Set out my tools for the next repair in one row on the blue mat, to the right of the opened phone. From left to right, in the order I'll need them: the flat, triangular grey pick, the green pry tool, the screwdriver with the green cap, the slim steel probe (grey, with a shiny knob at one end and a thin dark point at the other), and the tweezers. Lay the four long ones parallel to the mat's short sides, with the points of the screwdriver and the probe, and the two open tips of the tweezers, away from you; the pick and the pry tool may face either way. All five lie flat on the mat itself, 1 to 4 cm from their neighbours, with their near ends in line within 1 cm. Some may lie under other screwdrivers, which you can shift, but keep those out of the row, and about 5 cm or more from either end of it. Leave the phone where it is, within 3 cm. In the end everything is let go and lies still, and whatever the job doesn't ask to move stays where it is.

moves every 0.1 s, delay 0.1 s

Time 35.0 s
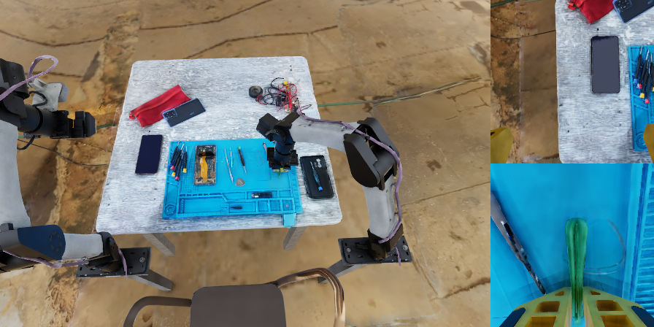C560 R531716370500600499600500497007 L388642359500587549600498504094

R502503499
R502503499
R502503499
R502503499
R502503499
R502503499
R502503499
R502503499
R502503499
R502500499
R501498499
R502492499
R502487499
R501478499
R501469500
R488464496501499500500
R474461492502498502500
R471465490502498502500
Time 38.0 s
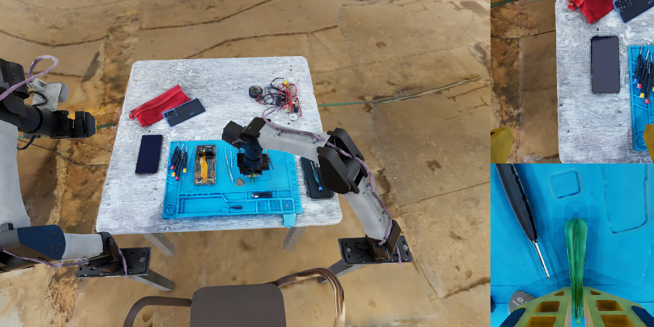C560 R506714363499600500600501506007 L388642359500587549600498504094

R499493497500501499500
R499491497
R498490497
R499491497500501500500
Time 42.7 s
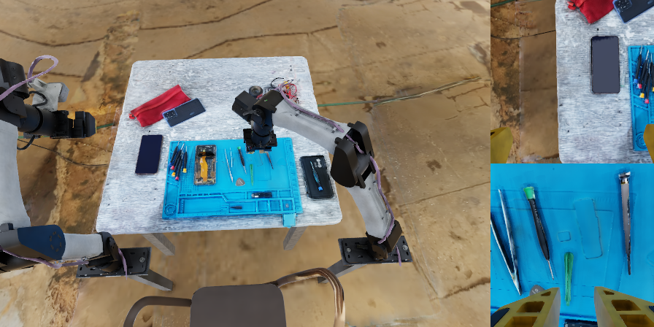C560 R510696379491599507599508512023 L388642359500587549600498504094

R516528510491490493500
R515528507491492494500
R512526509492493495500
R512526508493494496500
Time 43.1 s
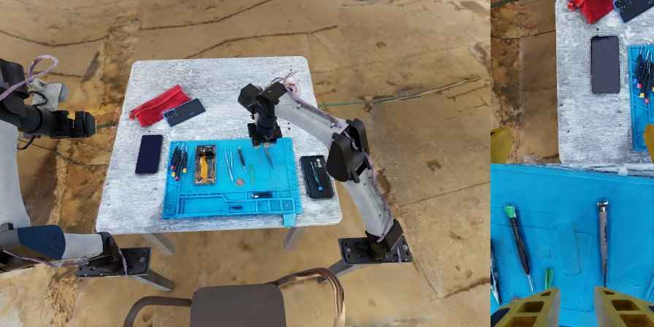C560 R514698384494600504598505519023 L388642359500587549600498504094

R511525507493495496500
R510525504493496496500
R508525504493497496500
R508526504493497496500
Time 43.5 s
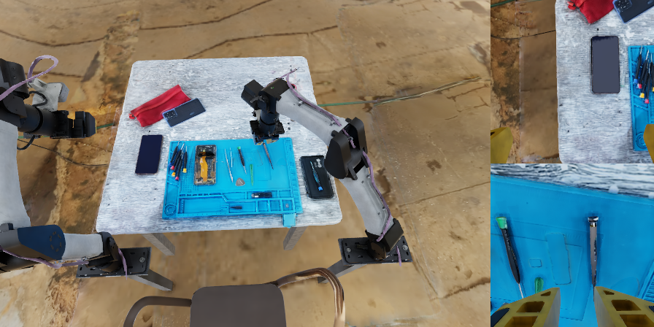C560 R516699388494600504597505523023 L388642359500587549600498504094

R508525504493497497500
R508524503493498497500
R507523500493498497500
R505522498494499497500
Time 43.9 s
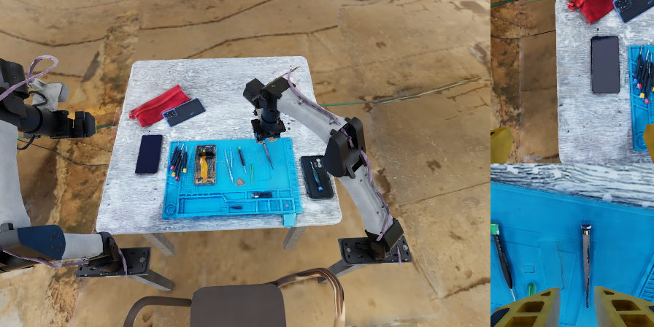C560 R518700390495600503597504525023 L388642359500587549600498504094

R504522496494499497500
R503523496494499497500
R503523496494499497500
R503523496494500497500
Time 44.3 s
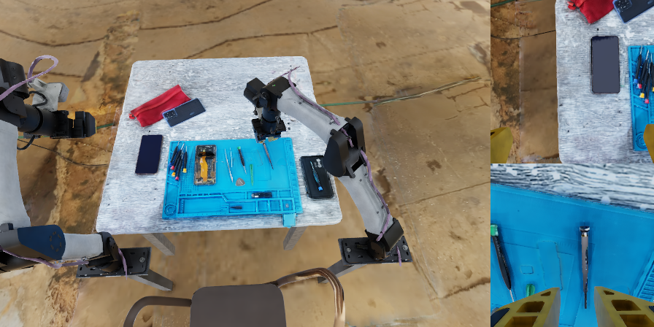C560 R518700390495600503597504526023 L388642359500587549600498504094

R503520496494500497500
R503515497495500498500
R503506498
hold
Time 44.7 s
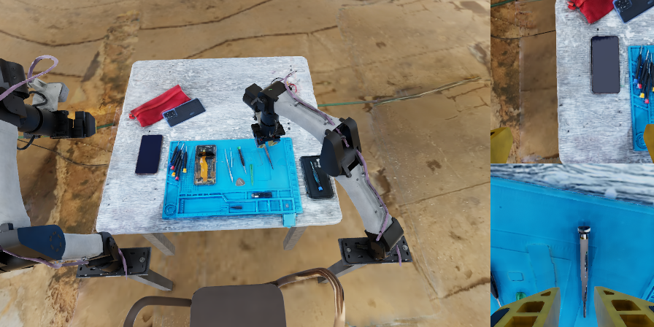C560 R519706389498600497597503526023 L388642359500587549600498504094

R500496501
R499496500
R499496501
R499496501
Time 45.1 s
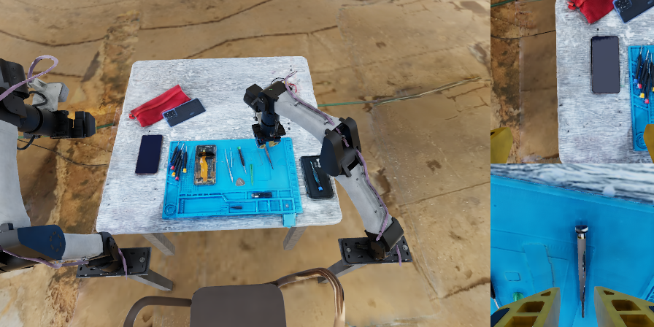C560 R519706389498600496597503526023 L388642359500587549600498504094

R499496501
R499498500
hold
hold
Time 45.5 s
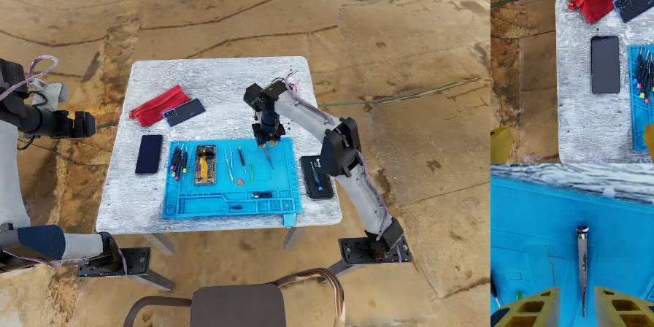C560 R519706389498600497597503526023 L388642359500587549600498504094

hold
R502506500499500499500
R503513500498500498500
R503514500498500498500
R504519500497500497500
R505523499496500496500
R505525498496500496500
R505524498496500496500
R504521498497500496500
R504522498497500496500
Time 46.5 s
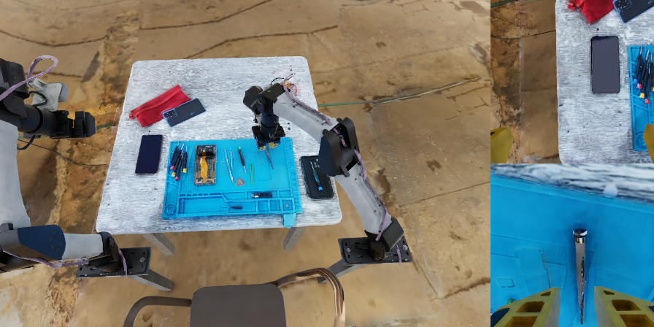C560 R520709389500600494597502526023 L388642359500587549600498504094

R504521498497500497500
R504520498497500497500
R504520498497500497500
R503518499497500497500
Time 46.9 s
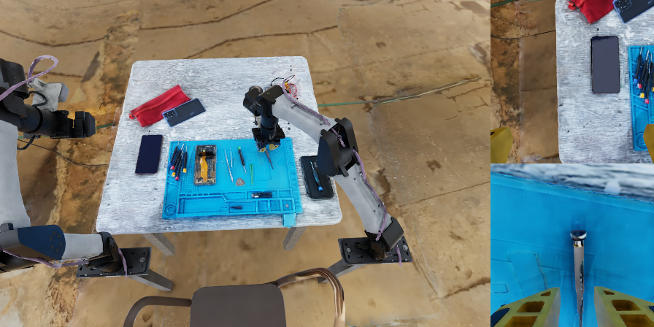C560 R520711388501600493597501526024 L388642359500587549600498504094

R503518499497500497500
R503515499498500498500
R503511500
R502509500
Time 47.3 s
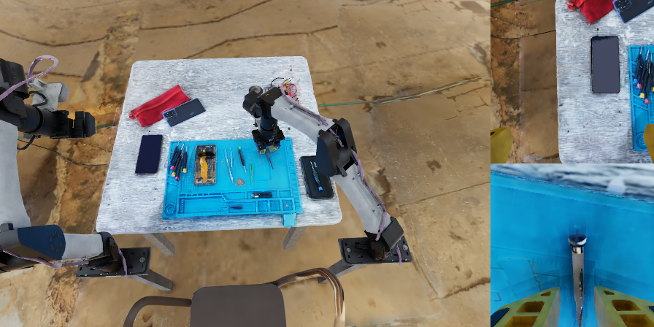C560 R520714388502600492597500526024 L388642359500587549600498504094

R502508500
R502508500
R503508500
R502507500
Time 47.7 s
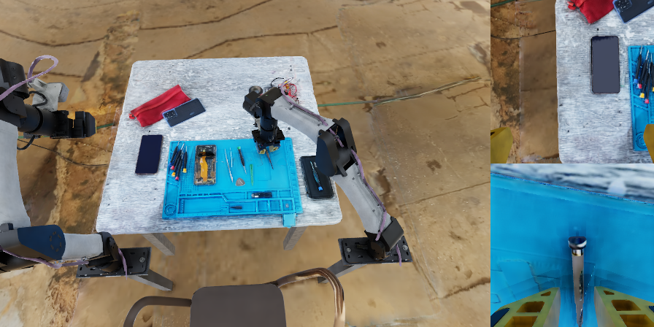C560 R520714388502600492597500526024 L388642359500587549600498504094

R501505500
R500503500
hold
hold
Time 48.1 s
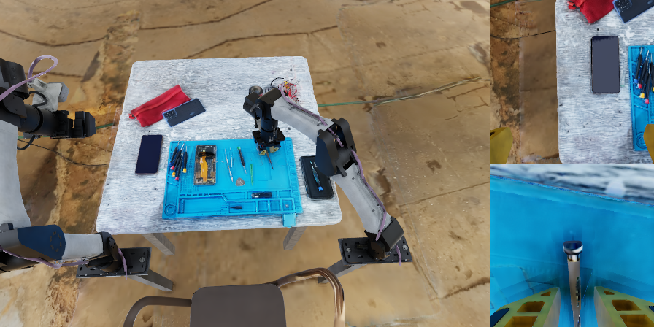C560 R521716388503600491597500526024 L388642359500587549600498504094

R500501499500500499495
R500501500500500500495
R500501499500500500491
R500501499500500500491
R500501499500500499492
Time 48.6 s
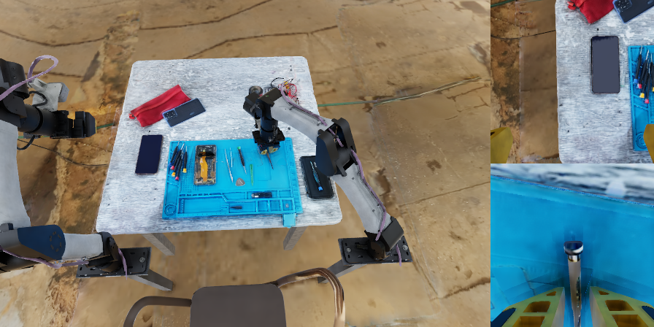C560 R521716388502600491597500526015 L388642359500587549600498504094

R500501499499500499494
R500501499499500499495
R500501499499500499495
R501501498500500499495
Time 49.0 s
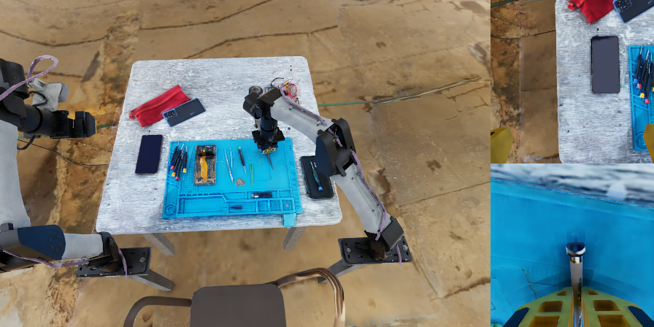C560 R521716389502600491597500526004 L388642359500587549600498504094

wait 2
R501495501501501500506
R500489502502500501500
R499479503504500503500
R497469504505500505500
R498467502506493504500
R497465499507485503500
R498464497507478502500
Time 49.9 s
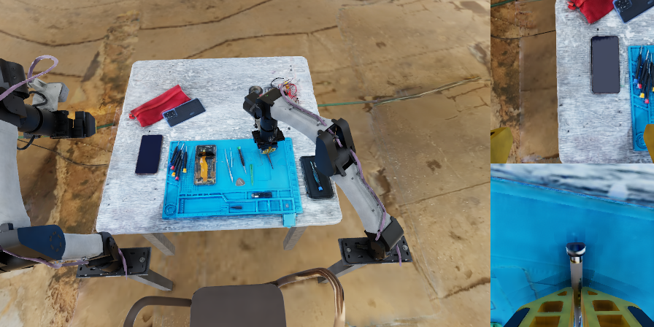C560 R521715388503600491596500528004 L388642359500587549600498504094

R498463497507474502500
R497463495507472501500
R497465494506471501500
R497466494506470500500
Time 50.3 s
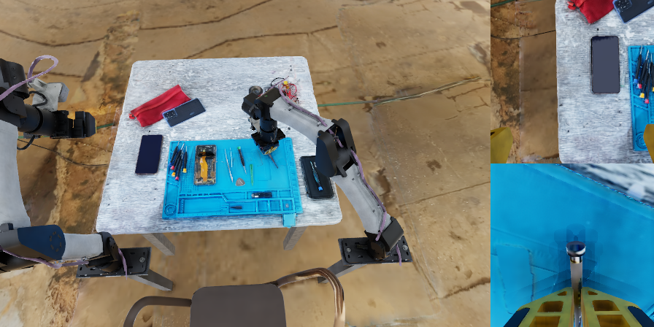C560 R521714387506600493588498548004 L388642359500587549600498504094

R498467494506470500500
R498467494506470500500
R498466494505471500500
R497466496505471501500
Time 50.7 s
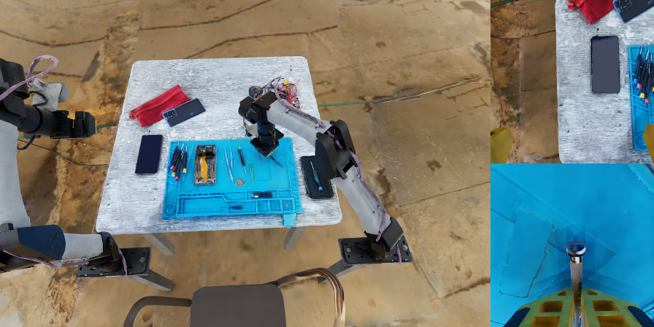C560 R522713385512599495571495570004 L388642359500587549600498504094

R498466496504471501500
R498467495504471500500
R498467494504470500500
R498468493503470500500
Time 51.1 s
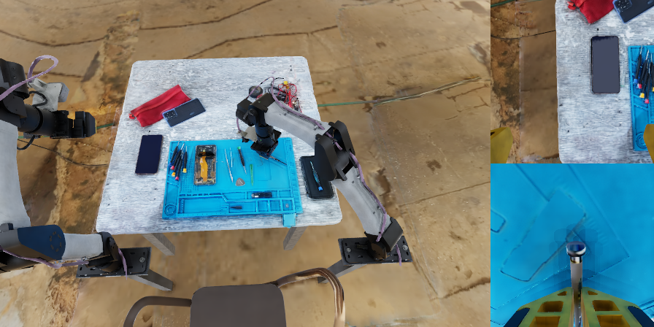C560 R522713383515599498550494586004 L388642359500587549600498504094

R498468493503470500500
R497468495503471500500
R497468495502471499500
R497469495502471499500
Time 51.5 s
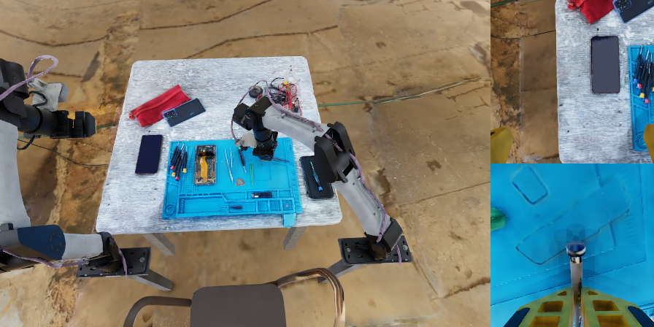C560 R522712381520598500524495597004 L388642359500587549600498504094

R498469494501471499500
R498469494501471499500
R499469493500471498500
R499469492500471498500
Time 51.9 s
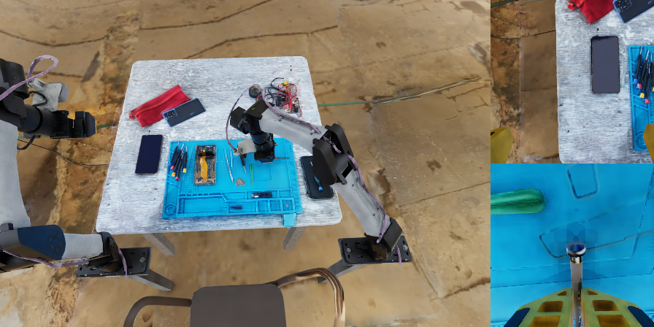C560 R522712379524597503498497600004 L388642359500587549600498504094

R499469492499471498500
R500469492499471497500
R500469492499472497500
R500470492498472497500
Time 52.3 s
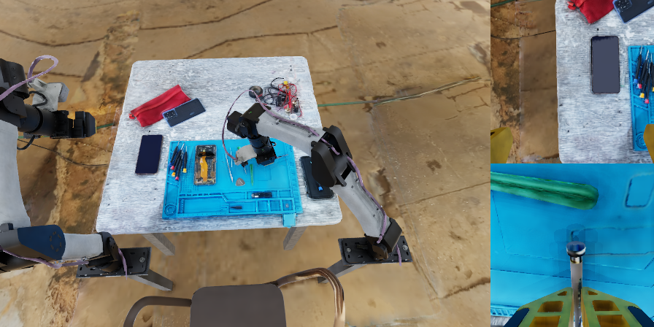C560 R521711377528596506472502596004 L388642359500587549600498504094

R500470491498472497500
R501470492497472497500
R501471491497472496500
R501470492496472496500
